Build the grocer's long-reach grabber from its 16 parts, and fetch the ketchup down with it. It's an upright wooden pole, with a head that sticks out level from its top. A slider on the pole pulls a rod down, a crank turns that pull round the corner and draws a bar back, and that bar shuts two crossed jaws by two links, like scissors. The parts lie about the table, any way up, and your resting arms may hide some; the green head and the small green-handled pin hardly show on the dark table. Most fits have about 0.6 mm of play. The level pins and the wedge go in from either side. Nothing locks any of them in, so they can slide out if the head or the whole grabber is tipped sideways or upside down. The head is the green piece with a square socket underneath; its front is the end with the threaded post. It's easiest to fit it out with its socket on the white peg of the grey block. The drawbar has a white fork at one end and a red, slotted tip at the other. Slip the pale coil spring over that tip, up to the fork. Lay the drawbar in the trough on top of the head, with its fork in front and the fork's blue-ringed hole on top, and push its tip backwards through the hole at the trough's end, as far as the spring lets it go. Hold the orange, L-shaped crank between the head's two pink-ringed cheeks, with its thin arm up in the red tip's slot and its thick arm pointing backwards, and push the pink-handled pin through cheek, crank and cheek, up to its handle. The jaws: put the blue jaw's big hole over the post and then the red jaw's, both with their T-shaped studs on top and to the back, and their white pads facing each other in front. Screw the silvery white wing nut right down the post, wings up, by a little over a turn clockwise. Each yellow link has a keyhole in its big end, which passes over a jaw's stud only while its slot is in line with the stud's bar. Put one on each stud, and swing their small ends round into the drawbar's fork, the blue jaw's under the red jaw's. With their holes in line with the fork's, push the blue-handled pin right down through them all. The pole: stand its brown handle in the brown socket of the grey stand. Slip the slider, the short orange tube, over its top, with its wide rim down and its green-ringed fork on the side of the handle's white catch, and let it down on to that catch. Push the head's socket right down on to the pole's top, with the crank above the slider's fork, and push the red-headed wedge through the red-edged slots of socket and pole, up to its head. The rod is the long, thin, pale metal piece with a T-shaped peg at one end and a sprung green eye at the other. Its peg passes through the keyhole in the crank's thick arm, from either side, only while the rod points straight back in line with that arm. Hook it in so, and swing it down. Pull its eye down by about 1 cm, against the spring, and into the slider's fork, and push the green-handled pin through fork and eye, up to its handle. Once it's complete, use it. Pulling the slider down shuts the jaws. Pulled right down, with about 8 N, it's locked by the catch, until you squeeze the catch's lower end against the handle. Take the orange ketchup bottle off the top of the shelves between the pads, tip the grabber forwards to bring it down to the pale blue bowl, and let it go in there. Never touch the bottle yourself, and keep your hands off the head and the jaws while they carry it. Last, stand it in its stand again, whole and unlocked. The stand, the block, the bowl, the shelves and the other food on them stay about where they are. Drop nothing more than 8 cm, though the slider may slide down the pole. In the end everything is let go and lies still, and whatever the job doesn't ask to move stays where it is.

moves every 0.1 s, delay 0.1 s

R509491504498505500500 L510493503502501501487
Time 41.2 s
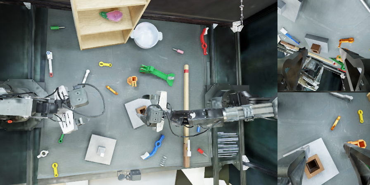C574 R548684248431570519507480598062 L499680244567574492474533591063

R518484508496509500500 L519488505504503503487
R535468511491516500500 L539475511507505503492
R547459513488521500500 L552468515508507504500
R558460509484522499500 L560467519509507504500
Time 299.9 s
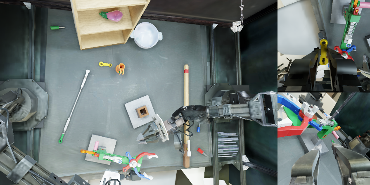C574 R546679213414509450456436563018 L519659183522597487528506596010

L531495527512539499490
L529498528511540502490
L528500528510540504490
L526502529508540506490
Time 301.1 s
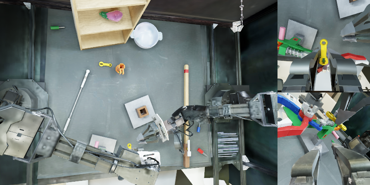C574 R546679213414509450456436563018 L537672207498600502600502508010

L502499500
L502495500
L502495500
L502494500
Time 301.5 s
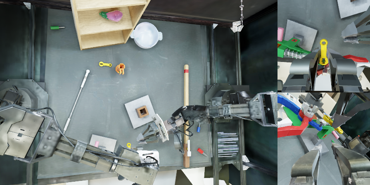C574 R546679213414509450456436563018 L537674207497600501600503508010

L502494500
L502494500
L502494500
L502494500
L501494500
L501495499
L501495500
L501495500
L501495500
L500495500
L501495500
L501495500
L501495500
L501495500
L500495499
L501495500
L501496500
L501495500
L500496499
L500496500
L500497499
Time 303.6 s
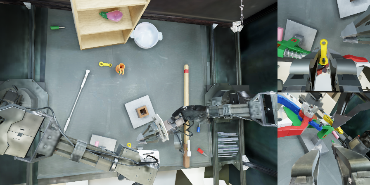C574 R546679213414509450456436563018 L537674207497600501600503508010

L501497500
L501497500
hold
L500498499
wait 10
L500502499
L499504498
L499508498500500499490
L497511498
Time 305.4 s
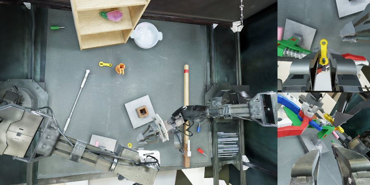C574 R546679213414509450456436563018 L538673207499600500600501508010

L496511498
L496510500
L496508500
L495507500
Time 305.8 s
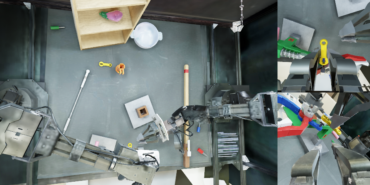C574 R546679213414509450456436563018 L538675206501600499600500508010

L495506500
L496506500
L496505500
L496505500
L496506500
L496505500
L496505499
L497503499
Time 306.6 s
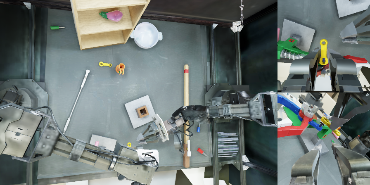C574 R546679213414509450456436563018 L538676207500600500600500508010

L498502499
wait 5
L499502499
L499503499
L499506499
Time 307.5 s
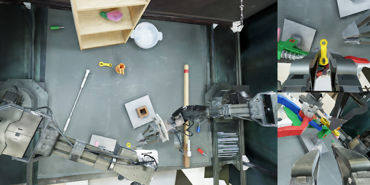C574 R546679213414509450456436563018 L537677206499600500600501508010

L500507500
L500509500
L500509499
L500509500
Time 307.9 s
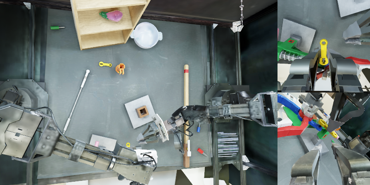C574 R546679213414509450456436563018 L537678206500600500600500508010

L499508500500501500490
L499507499
L500504500
hold
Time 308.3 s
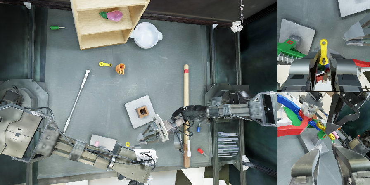C574 R546679213414509450456436563018 L537680206500600500600500508010

hold
hold
hold
hold
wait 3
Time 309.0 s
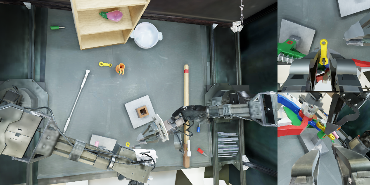C574 R546679213414509450456436563018 L537680206500600500600500507010

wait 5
L499500500501493500490
L498499500501486500490
L496499500502475500490
L496498500503467500490
L496498499503463501490
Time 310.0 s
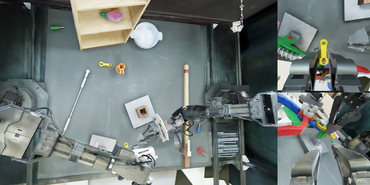C574 R546679213414509450456436563018 L536680206500600501597500523010

L497498498503463501490
L499498497503463501490
L500498497503462501490
L501498496502462501490
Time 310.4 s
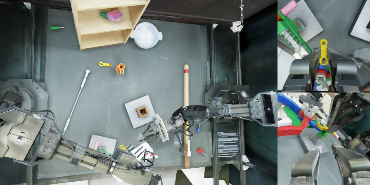C574 R546679213414509450456436563018 L534680205496600504572500570010

L501498495502462501490
L501499495501462500490
L501499495501462500490
L502499496500469500490
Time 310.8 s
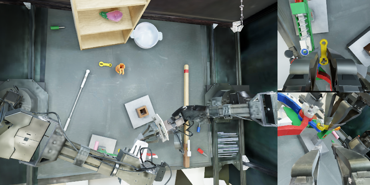C574 R546679213414509450456436563018 L533680203493600504531498595010

L503499496500476500490
L503499498500487499490
L504499500500494499490
L503499501
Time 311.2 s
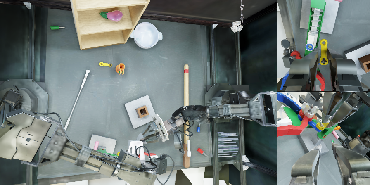C574 R546679213414509450456436563018 L533680202492600503506498600010

L503499501
L503499501
L503499501
L503499501
L503499501
L503499501
L503499501
L503499501
L503499501
L503499501
L503499501
L503498500500496499490
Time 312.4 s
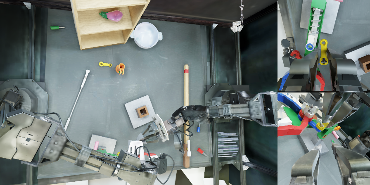C574 R546679213414509450456436563018 L533680202492600503505498600010

L503498500500492500490
L502498498500488500490
L502499497500484500490
L502498497500482500490
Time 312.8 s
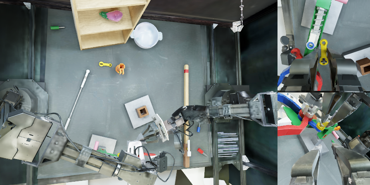C574 R546679213414509450456436563018 L533680201492600503498497600010

L501498497499482500490
L501498497499482499490
L501498497500482499490
L501499498500482500490
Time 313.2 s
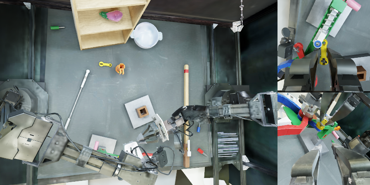C574 R546679213414509450456436563018 L533680200491600501476497597010

L501498498500482500490
L501498498500485500490
L501498499500488499490
L501499500500493499490
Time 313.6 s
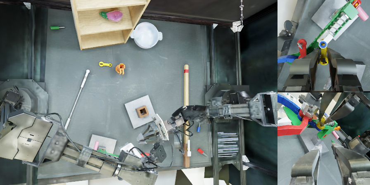C574 R546679213414509450456436563018 L533680198491600499454497589010

L501499501500497500490
L500499502
L500498502
hold
L501499502
hold
L501499502
L501499502
L501498501
L501499502
L501499502
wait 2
L501499501500499499514
L501498501500499499506
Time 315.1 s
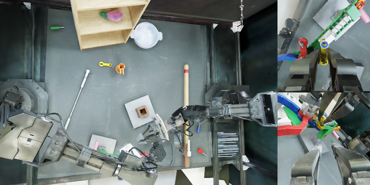C574 R546679213414509450456436563018 L533680198492600499451497587011

hold
hold
hold
hold
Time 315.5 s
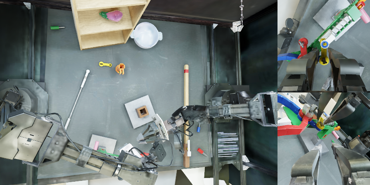C574 R546679213414509450456436563018 L533680198492600499451497587016

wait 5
L499496501
L500492501
L500483501
L502474500
L503469504499497499518
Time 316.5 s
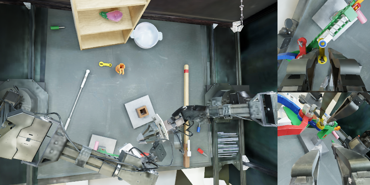C574 R546679213414509450456436563018 L532677199491600499450496587016

L504468509498494498518
L506474518498489497511
L506480525498486497500
L505485529498484497500
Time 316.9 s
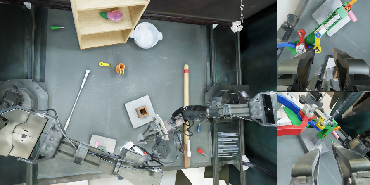C574 R546679213414509450456436563018 L533668203493600498443498582033

L503489530498484497500
L501492529498483498500
L500493528498483498500
R498501504503500496500 L498494530498482498500
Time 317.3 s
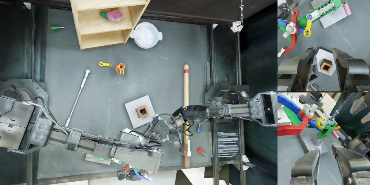C574 R546679213414509450456436563018 L534663214497600495427502568033

R496503510505501492500 L498495531498482498500
R492497511512500491500 L498498533499479499500
R487490514517499491500 L498501535499477499500
R487482500520494497500 L497507539499473500500
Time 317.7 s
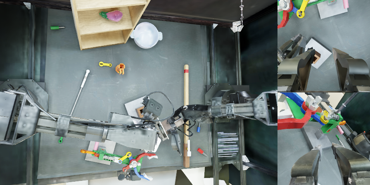C574 R546682213416521450450436558018 L533661224502600493414505551033

R488474485521490503500 L497510542499470500500
R491474479516490506500 L497516546499465501500
R494477477511491506500 L496520549500461501500
R496483486506494504500 L494526551500459502500
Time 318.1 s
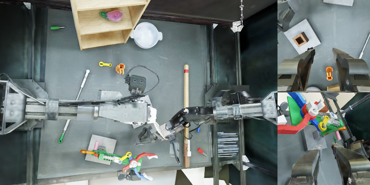C574 R543677210421534449444425536018 L531664241506600494400506508033

R497487494502498503500 L492529550500459502500
R497491499 L489533549500458503500
R497490500 L487535549500457503500
R497491501 L485537547500458503500
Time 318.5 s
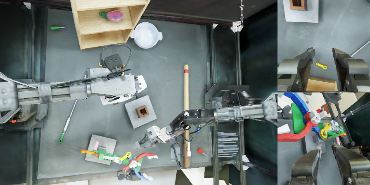C574 R543675208423535447444423531018 L528673259507600497411505454033

R497491501 L482538546500458504500
R497491501 L478538543500458504500
R497491501 L475538542500458504500
R497491501 L473536538500460503500
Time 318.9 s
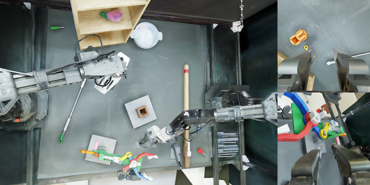C574 R543675208423535447444423531018 L521684276505600501448503414033

R497491500 L472535534500462503500
R497493501 L477528524499472503500
R499496500 L482522517499480503500
R499496500 L489515507499490502500
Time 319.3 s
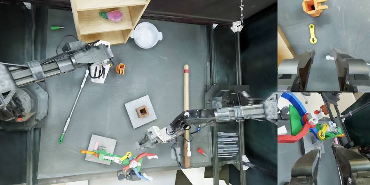C574 R542674208422534447445423531018 L512693287503600503489503401033

R499497500 L495511501499496502500
R499497500 L497507498
R499497501 L498506498
R499497500 L498506498
